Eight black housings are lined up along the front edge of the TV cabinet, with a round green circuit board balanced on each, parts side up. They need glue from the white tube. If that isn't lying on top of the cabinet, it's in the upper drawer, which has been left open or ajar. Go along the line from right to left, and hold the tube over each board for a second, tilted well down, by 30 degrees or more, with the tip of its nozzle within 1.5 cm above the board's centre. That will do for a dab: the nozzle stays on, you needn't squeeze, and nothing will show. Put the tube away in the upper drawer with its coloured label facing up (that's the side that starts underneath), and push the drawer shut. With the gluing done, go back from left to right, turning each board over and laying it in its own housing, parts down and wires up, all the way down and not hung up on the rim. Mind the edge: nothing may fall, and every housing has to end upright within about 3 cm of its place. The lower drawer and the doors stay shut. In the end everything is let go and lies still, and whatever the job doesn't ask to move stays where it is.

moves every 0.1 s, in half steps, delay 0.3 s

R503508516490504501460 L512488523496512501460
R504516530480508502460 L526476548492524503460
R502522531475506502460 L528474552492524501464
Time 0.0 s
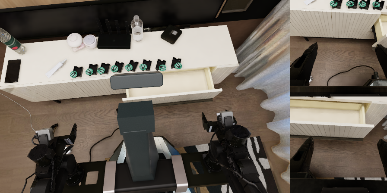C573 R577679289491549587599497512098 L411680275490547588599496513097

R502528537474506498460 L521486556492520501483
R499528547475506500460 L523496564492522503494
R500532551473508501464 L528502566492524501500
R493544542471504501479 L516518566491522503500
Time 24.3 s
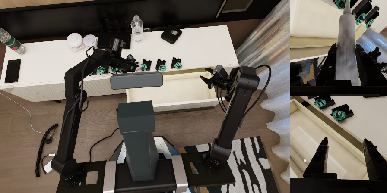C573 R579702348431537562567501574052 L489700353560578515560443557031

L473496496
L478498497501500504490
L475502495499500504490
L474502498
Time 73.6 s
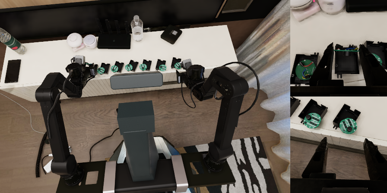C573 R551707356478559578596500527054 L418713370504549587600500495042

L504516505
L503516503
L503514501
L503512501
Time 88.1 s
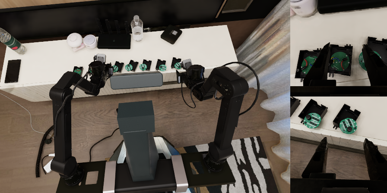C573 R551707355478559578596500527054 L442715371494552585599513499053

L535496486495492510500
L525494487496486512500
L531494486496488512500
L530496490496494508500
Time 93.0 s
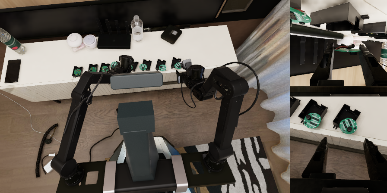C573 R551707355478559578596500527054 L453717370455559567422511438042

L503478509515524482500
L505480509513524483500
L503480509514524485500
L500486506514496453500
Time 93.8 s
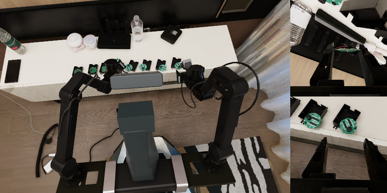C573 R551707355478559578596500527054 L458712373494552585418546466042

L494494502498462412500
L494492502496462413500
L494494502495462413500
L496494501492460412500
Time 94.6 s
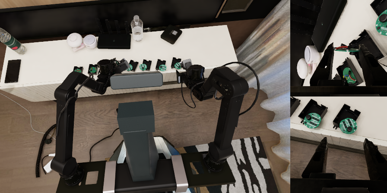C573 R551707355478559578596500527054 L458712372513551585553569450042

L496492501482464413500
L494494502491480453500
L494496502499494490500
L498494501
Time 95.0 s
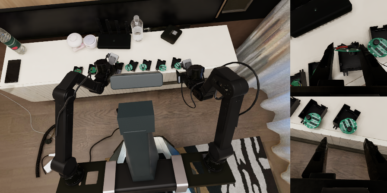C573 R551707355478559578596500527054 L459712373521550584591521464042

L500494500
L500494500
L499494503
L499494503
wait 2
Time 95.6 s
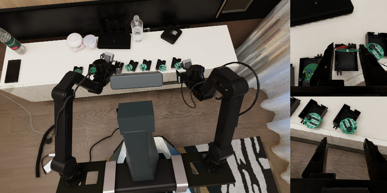C573 R551707355478559578596500527054 L458712372524549584596500472042

hold
hold
hold
L505516509
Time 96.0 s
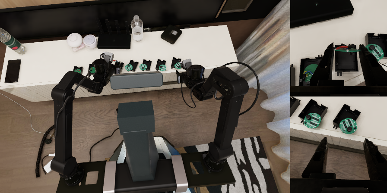C573 R551707355478559578596500527054 L458711373524549584596500472042

L509528516
L509530514
L506530506
L503526503
L501524504
L499526503
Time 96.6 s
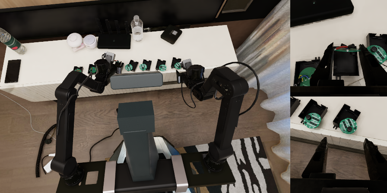C573 R551707355478559578596500527054 L459715375524549584596500472042

L499520503
L499518503
L501518502
L498520501
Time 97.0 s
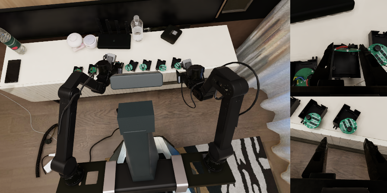C573 R551707355478559578596500527054 L460719375524549584596500472042

L500516500
L498510501
L498504501
L498504501500500500514
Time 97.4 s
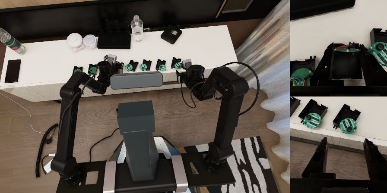C573 R551707355478559578596500527054 L460721375524549584596500472042

L500504500500500500508
L500504500
L499504498
L500504500
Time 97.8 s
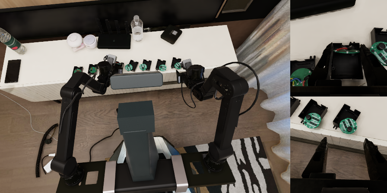C573 R551707355478559578596500527054 L460722376524548584596500472048

hold
hold
hold
hold
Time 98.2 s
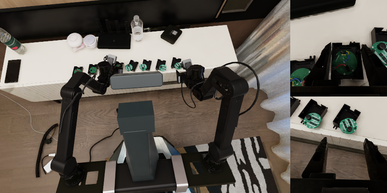C573 R551707355478559578596500527054 L460722376524548584596500472050

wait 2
L500482500
L499464498
L516454491499488509504
L533456485497478518500
L560472472494478521500
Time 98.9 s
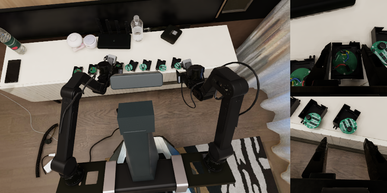C573 R551707355478559578596500527054 L459721375524549584596500472050

L560482472493478523500
L557486475493476523500
L555490476494476521500
L543494484497488511500
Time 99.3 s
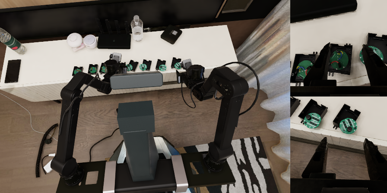C573 R551707355478559578596500527054 L464714373503553585598513489053

L535494486497490509500
L525494487496484514500
L532492487497486511500
L530496488498492507500
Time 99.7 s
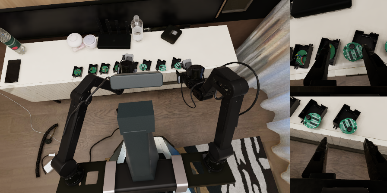C573 R551707355478559578596500527054 L472713369484555582597526501053

L515498493484520541500
L506498498468544576500
L502498499463552586500
L502500499461552585500
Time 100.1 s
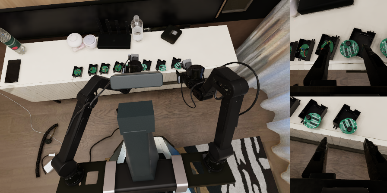C573 R551707355478559578596500527054 L476712367473555579592538505053

L505500496458554583500
L506500498457556581500
L504498499457556580500
L504498499456556578500
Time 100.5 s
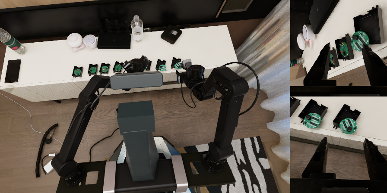C573 R551707355478559578596500527054 L475712367467557575547579460053

L504498499454558578500
L506498498452558577500
L503498497451558575500
L506498498450560573500
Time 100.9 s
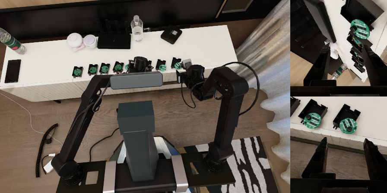C573 R551707355478559578596500527054 L475712367463560570475567430053

L504502501469536546500
L503508501487514519500
L503512501492506509500
L500514500493506511500
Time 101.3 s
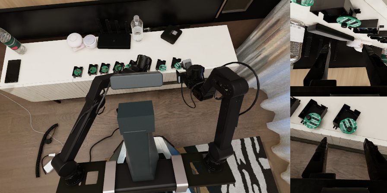C573 R551707355478559578596500527054 L475712366458563565424515437053

L501514502493508511500
L496514501493506511500
L496508501497502505500
hold
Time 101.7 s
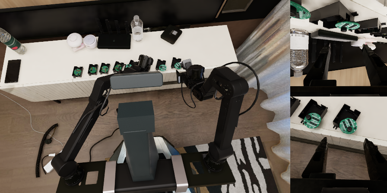C573 R551707355478559578596500527054 L476714367457563564419504442053

hold
hold
hold
hold
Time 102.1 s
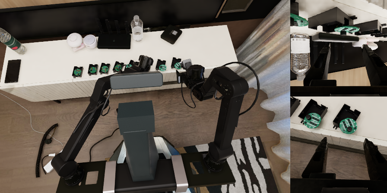C573 R551707355478559578596500527054 L475716367456563564418501443053

L497514503
L492530509
L489540512
L490546508
L493538504
L496526506
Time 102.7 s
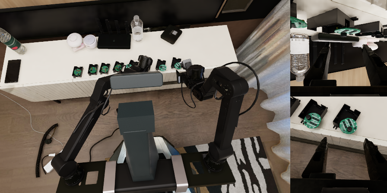C573 R551707355478559578596500527054 L474718368456562564418501443053

L499514503
L501506502
L503502501500500500482
L503500501500500500482
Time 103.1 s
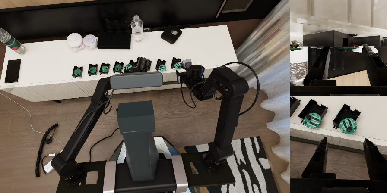C573 R551707355478559578596500527054 L473724369455563564418500443053

L502502499498502501489
L501504497498502501494
L499502498500500500494
L500500500500500500494
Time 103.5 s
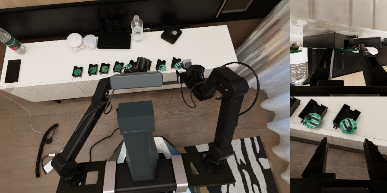C573 R551707355478559578596500527054 L473724370455563564418500443042

L500484500500500500504
L500466500
L506458506506510492500
L515450514517520480500
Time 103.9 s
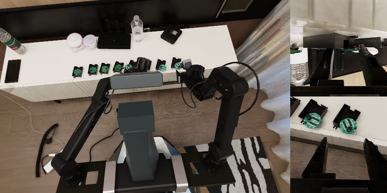C573 R551707355478559578596500527054 L473724369455563564418500443042

L515456514520522477500
L511474507518522479500
L511482507517522480500
L507484508517522480500
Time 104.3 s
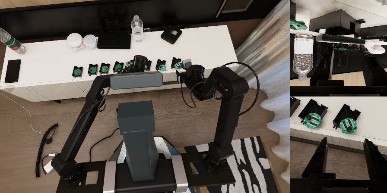C573 R551707355478559578596500527054 L475717372467562571413510451042

L504480511517522480500
L504474513518522479500
L501484508513494449500
L494494502503468421500
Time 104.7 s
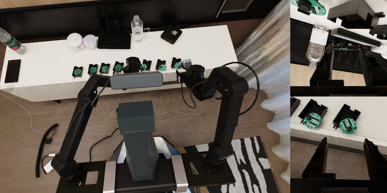C573 R551707355478559578596500527054 L479714373490557582409528469042

L496496501496460413500
L494494502496460413500
L495494504495460413500
L494496502492460412500
